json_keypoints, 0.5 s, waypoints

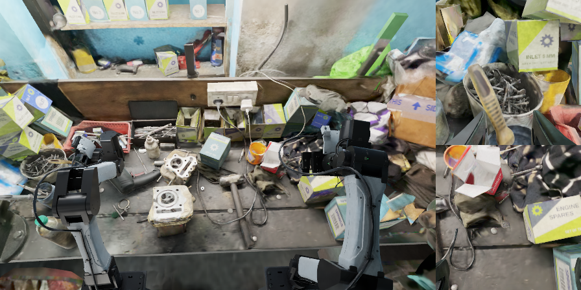R 276 -352 306, 49 1 -87, -1 -100 -1, 98. L 430 504 145, 11 99 -7, 99 -10 8, 35. Camera -98 -24 965, 57 -3 -82, -3 -100 1
{"right": {"points": [217.8, -353.3, 410.6, 276.7, -293.2, 306.7, 275.7, -411.4, 305.0]}, "left": {"points": [416.8, 385.1, 153.7, 457.1, 501.3, 147.5, 402.6, 507.0, 143.2]}}

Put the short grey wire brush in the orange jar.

{"right": {"points": [217.8, -353.2, 410.8, 276.8, -293.1, 306.9, 275.8, -411.3, 305.1]}, "left": {"points": [370.8, 324.9, 239.0, 458.3, 407.0, 207.3, 403.5, 434.2, 190.1]}}
